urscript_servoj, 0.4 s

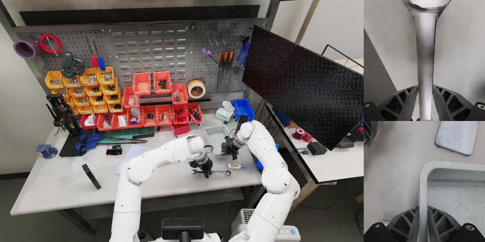R joints 31 -55 -55 -55 56 -17 69, 570 -255 90, 14 36 -92, 95 22 23, 8. L joints -25 -91 35 -66 95 -32 43, 462 -172 59, 3 -41 -91, 100 -2 4, 17. Camera -104 7 1058, 70 0 -71, 0 -100 0
servoj([0.5497, -0.9637, -0.9578, -0.9582, 0.9723, -0.2910, 1.1976]) # right
rq_move(231) # right
servoj([-0.4402, -1.5835, 0.6092, -1.1553, 1.6632, -0.5606, 0.7529]) # left
rq_move(203) # left

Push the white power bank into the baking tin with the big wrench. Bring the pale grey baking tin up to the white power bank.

servoj([0.7898, -0.7598, -1.0538, -1.3554, 0.8518, -0.2003, 1.1099]) # right
rq_move(255) # right
servoj([-0.5765, -1.2844, 0.6892, -1.5117, 1.7620, -0.4747, 0.6339]) # left
rq_move(255) # left
